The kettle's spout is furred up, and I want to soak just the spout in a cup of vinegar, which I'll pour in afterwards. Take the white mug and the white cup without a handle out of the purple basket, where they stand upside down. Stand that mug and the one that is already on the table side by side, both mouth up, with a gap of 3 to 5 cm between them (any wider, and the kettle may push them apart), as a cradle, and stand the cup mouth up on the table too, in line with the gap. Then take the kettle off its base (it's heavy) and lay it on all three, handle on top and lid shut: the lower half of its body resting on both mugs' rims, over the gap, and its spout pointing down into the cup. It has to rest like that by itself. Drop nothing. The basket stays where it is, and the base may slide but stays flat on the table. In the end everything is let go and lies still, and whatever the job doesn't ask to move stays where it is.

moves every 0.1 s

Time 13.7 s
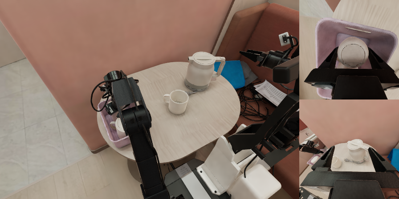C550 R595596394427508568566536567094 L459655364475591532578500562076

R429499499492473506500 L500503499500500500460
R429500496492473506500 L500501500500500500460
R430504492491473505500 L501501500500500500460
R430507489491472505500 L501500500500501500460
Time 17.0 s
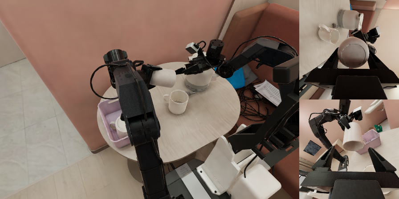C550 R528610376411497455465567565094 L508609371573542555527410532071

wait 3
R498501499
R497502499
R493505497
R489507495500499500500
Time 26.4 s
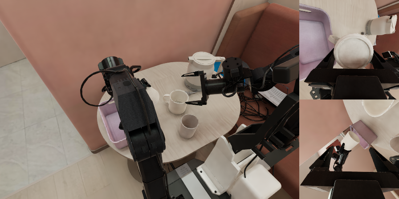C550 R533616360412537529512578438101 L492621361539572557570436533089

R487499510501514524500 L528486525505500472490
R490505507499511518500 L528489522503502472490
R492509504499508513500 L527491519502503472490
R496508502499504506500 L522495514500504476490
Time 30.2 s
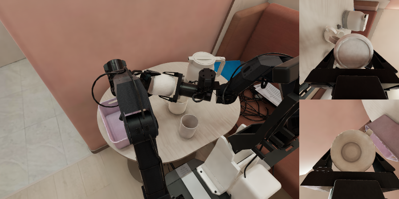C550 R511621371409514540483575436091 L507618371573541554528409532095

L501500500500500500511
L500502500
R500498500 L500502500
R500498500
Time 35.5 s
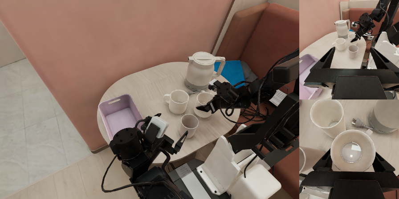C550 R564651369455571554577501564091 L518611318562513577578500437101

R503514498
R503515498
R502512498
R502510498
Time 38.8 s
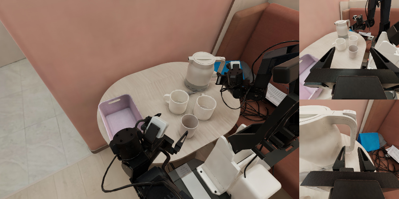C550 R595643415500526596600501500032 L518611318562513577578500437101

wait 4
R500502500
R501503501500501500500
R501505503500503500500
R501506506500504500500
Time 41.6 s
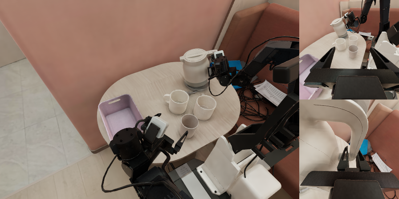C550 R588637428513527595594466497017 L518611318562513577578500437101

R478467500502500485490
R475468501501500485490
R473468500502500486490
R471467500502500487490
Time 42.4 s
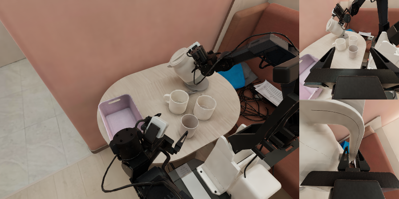C550 R572623429524524594570429500016 L518611318562513577578500437101

R470451499505500499490
R474443500507500503490
R482437500508501508490
R489433500510503511490
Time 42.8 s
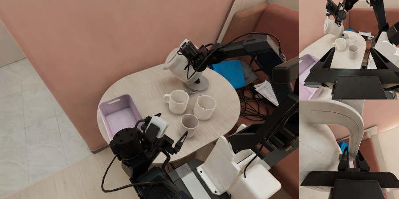C550 R562615429524525594558419507015 L518611318562513577578500437101

R495441500510504512490
R498452499509503512490
R500463498508502511490
R501466497508502511490
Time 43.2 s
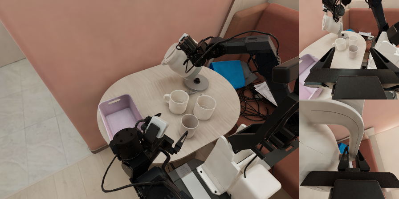C550 R560610430525523594558419505015 L518611318562513577578500437101

R502466497508502512490
R502464497509502513490
R502463498509502513490
R502462497509502513490
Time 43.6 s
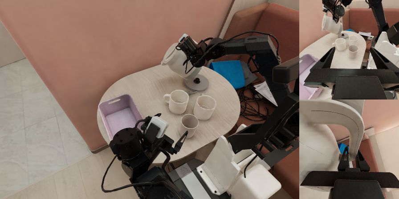C550 R560609429525522594559420503015 L518611318562513577578500437101

R503465497508502511490
R502478499505502508490
R500492500501501503490
R499502500
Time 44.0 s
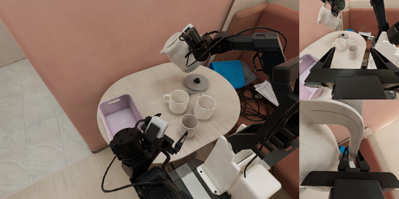C550 R561600429525518595566425497015 L518611318562513577578500437101

R498506500
R498504501
R499501500
hold
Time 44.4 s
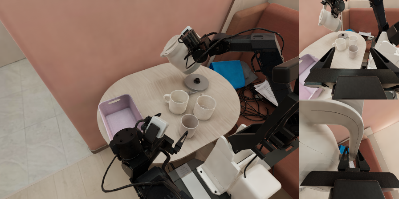C550 R561602429525519595565424498015 L518611318562513577578500437101

R501497500
R501498500
hold
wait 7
R498498496499497499490
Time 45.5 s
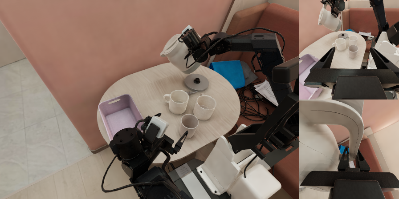C550 R561602429524519595565424499015 L518611318562513577578500437101

R496495492498494498490
R492489482497488496490
R488484475496483495490
R486482469496480495490
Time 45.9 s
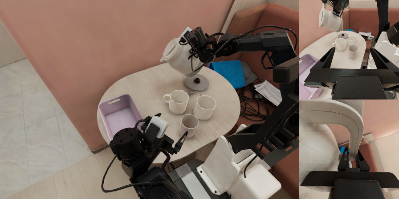C550 R557599422509523597558420514015 L518611318562513577578500437101

R487482468498479495490
R488484468499479495490
R489488469500478494490
R488490469501478493490
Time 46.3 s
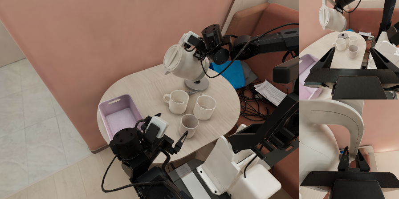C550 R553594411484525595543415530015 L518611318562513577578500437101

R488492468502478494490
R487492468504478494490
R487493467505477495490
R488494467507478496490
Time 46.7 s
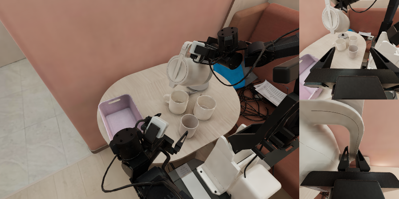C550 R549592399460523589525410535015 L518611318562513577578500437101

R488495467508478496490
R489495467509478496490
R489495466510478496490
R491495466512479497490
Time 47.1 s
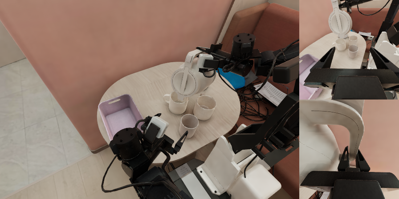C550 R546591387439518577508404528015 L518611318562513577578500437101

R492495466513479498490
R493495465514479499490
R494495465514480499490
R495497466514482500490
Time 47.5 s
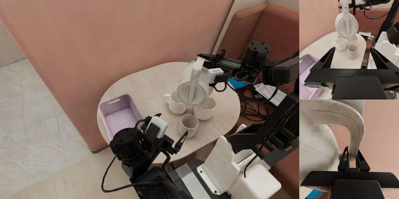C550 R545591375423509563499401513015 L518611318562513577578500437101

R496497468515483501490
R496504477511487501490
R496510485507491501490
R496514491505494501490
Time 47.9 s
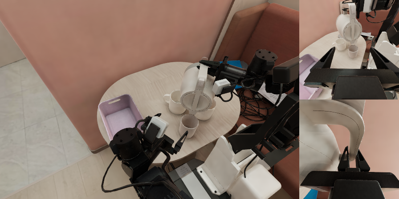C550 R546593369416503554498400502015 L518611318562513577578500437101

R494515493504495501490
R493510494503496500490
R493504495503497500490
R493497495503497501490
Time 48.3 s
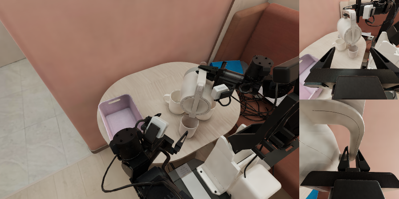C550 R545598368415503553497400502015 L518611318562513577578500437101

R493495495503496502490
R493495495503496502490
R494496496503497502490
R495497497501498501490
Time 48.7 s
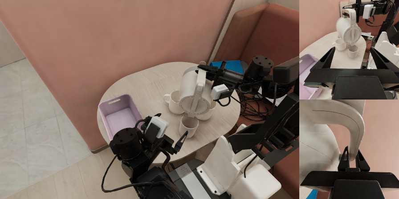C550 R545597368415501552499400500015 L518611318562513577578500437101

R497499498
R498499498
hold
hold
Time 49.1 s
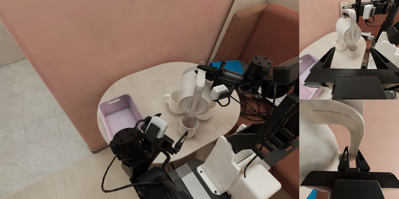C550 R544597367414501551498400500015 L518611318562513577578500437101

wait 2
R500499499
R500500498501499500490
R500501495
R500502494
R500507494500499500490
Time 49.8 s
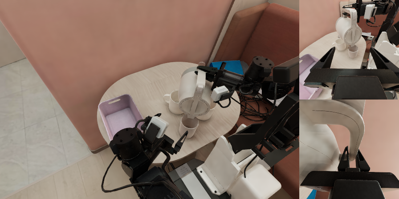C550 R543597365413500550499400499015 L518611318562513577578500437101

R501511496
R502514500
R501516500
R501514500
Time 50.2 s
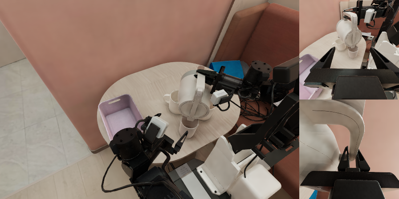C550 R544600365413500549499400499015 L518611318562513577578500437101

R501512501
R501510501
R501508501
R501507501500501499522
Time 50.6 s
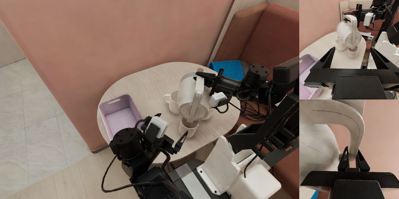C550 R543602365413499549500400498017 L518611318562513577578500437101

R502506501500501499522
R502508501500500498517
R501515501499500495500
R501516501499500494500
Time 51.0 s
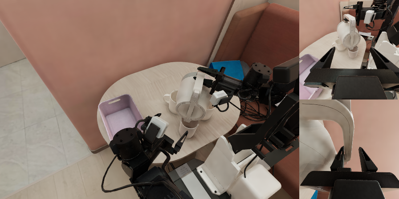C550 R544600365413496549504400497038 L518611318562513577578500437101

R501516500499500494500
R501517500499500495500
R500516501499500495500
R500515501499500495500
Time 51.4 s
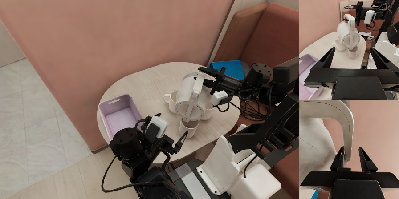C550 R544600364413495549504400498038 L518611318562513577578500437101

R499514500499500495500
R499514500500500495500
R500513500500500495500
R500512500500500496500
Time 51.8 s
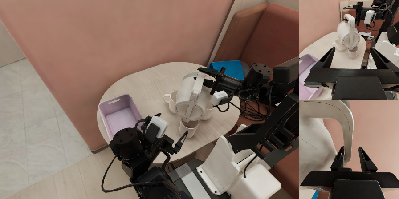C550 R544600364413496549504400498037 L518611318562513577578500437101

R500509500500500497500
R500506500
R500504500
R500503500
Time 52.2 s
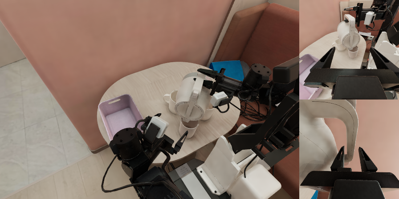C550 R544602364413497549502400498037 L518611318562513577578500437101

R500502500
hold
hold
hold
R502500499
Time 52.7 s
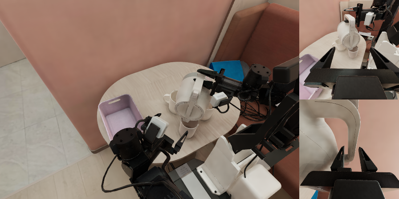C550 R544602364413498549501400498037 L518611318562513577578500437101

R505500498
R511500494
R516499491
R523496486
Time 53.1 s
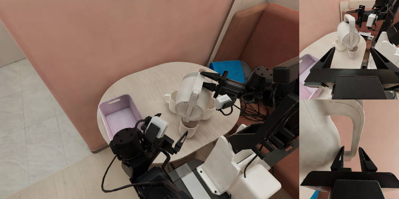C550 R548604362413500549499400498037 L518611318562513577578500437101

R527496484
R530492482
R531488482
R526482485
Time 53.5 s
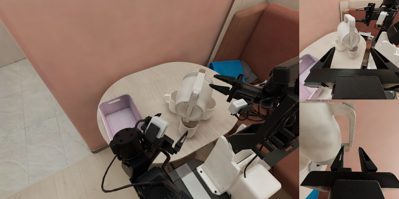C550 R557602357413499550500400498037 L518611318562513577578500437101

R520479488
R512483493
R507487496
R503494499
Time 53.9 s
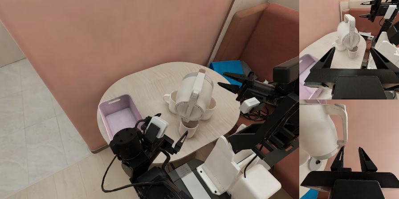C550 R563597354413499549501400498037 L518611318562513577578500437101

R501497499
R500498500
hold
hold
R500498499
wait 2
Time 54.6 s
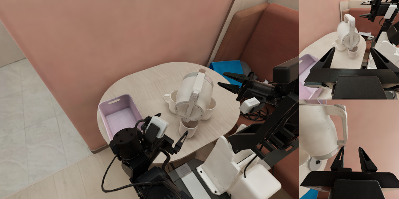C550 R563597354413499549501400498037 L518611318562513577578500437101

hold
hold
hold
hold
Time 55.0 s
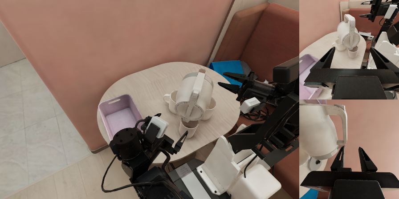C550 R563597354413498549501400498037 L518611318562513577578500437101

hold
hold
hold
hold
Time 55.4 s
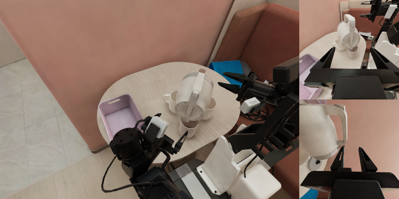C550 R563597354413498549501400498037 L518611318562513577578500437101

hold
hold
hold
hold
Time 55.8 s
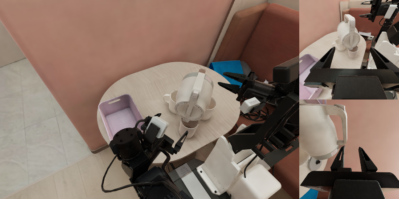C550 R563597354413498549501400498037 L518611318562513577578500437101

done
